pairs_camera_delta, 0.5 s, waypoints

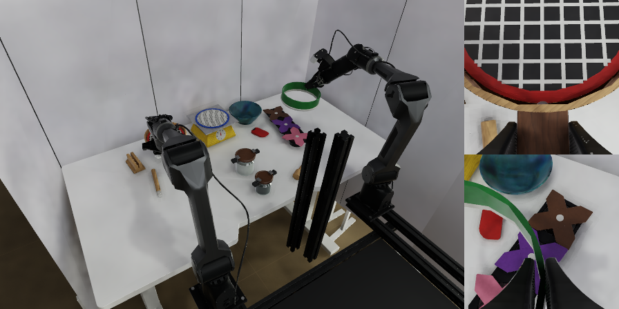R 291 -264 1241, -59 27 76, 56 -54 63, 6. L -231 -11 1152, -10 33 94, 98 -11 15, 30. Camera 848, 0 -75 -66

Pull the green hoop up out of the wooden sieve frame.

R: position x=+0 y=+0 z=+0 grip=-6 | L: position x=-1 y=+31 z=+26 rotation rx=-0.3 ry=+0.0 rz=-0.7 grip=-30
